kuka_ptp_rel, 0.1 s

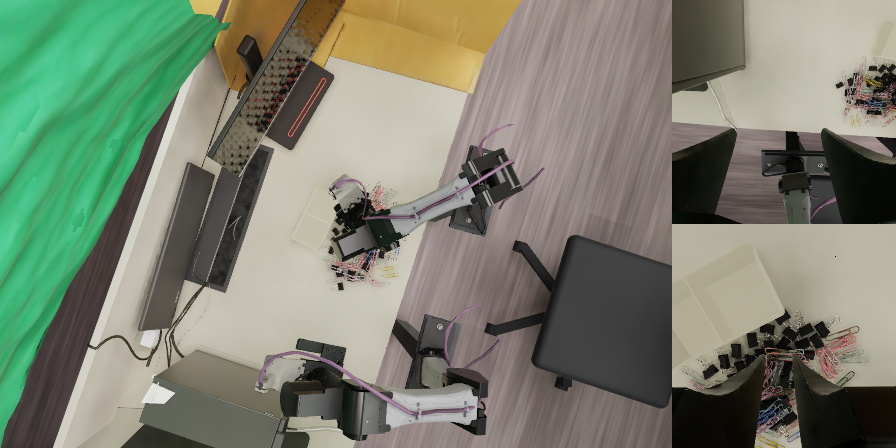R joints 40 98 65 -47 37 73, 295 -78 78, 49 -37 -79, -59 -81 1, 28. L joints 11 87 110 -86 4 9, 282 279 311, 46 1 -89, 2 -100 0, 87. Camera 308 46 1461, 1 -6 -100, -96 -27 0

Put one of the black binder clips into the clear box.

R: PTP_REL {A1 0.13, A2 0.45, A3 -0.21, A4 0.34, A5 0.26, A6 0.76}
R: GRIP(27.2)
